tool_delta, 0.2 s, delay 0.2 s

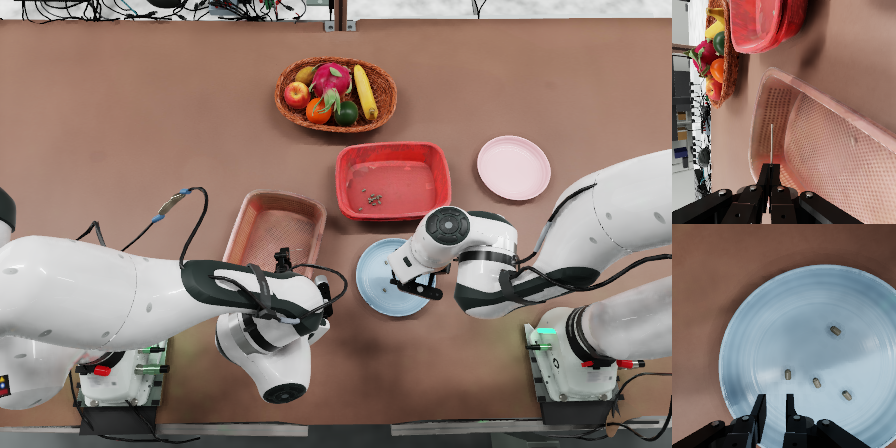R 195 1000 253, 2 100 3, -96 1 27, 21. L -119 912 267, -9 57 81, 6 82 -57, 4. Camera 1049, 0 94 35, 100 0 0

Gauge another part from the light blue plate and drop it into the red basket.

R510513514499503502500 L500500500500500500496
